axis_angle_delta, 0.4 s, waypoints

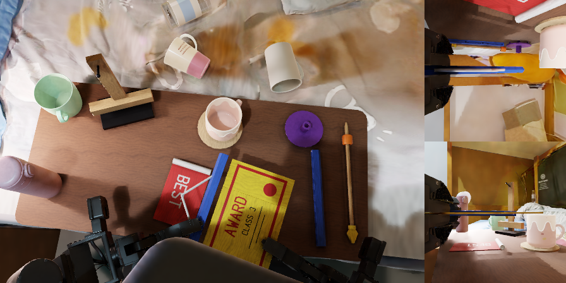R 159 -91 173, 45 89 -1, 0 -1 -100, 3. L 181 58 173, 44 -90 0, 0 0 100, 13. Camera 164 24 925, 26 3 -97, 10 -99 0

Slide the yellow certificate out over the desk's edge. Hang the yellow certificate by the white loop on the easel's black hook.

right position: 0.0 0.0 0.0; rotation: -0.80 -0.52 -0.30 0.1; gripper: 0.0
left position: 0.1 -1.5 -0.1; rotation: -0.68 -0.12 -0.73 0.5; gripper: 0.0
